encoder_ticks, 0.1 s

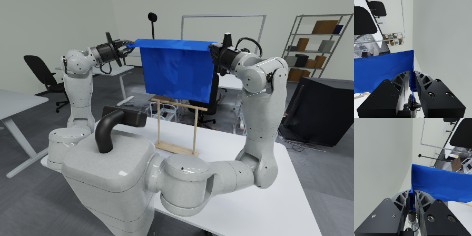R joints -28 -44 96 -112 176 10 -66, 412 -175 699, 68 71 17, 26 -1 -97, 9. L joints 28 -47 -95 -111 -168 6 64, 439 191 701, 74 -63 22, -26 2 96, 9. Camera -225 -255 773, 80 27 -53, 32 -95 0
1725,1547,3142,773,4055,2156,1303,9,2363,1513,964,782,133,2113,2779,9

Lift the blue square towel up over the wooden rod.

1727,1545,3143,772,4054,2156,1302,0,2363,1513,964,782,133,2113,2779,0
